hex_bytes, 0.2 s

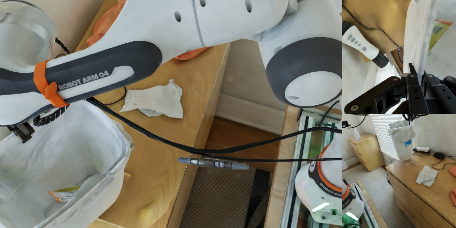R -297 689 348, 3 100 -5, 72 -5 -69, 7. Camera 991, 0 87 50, 100 0 0

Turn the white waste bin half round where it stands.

8B98117F57FE7DE9EAFF1
